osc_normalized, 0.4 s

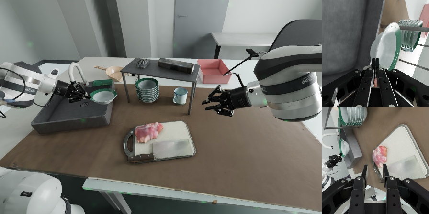R 402 -129 239, 34 72 -60, -26 -54 -80, 30. L 513 502 161, 41 -63 -66, 38 -54 75, 4. Camera -73 3 623, 75 11 -65, 12 -99 -2

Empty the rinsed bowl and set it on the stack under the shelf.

[0.000, 0.000, 0.000, 0.000, 0.000, 0.000, 0.31, 0.047, -0.631, 0.125, -0.004, -0.002, 0.158, 1.00]
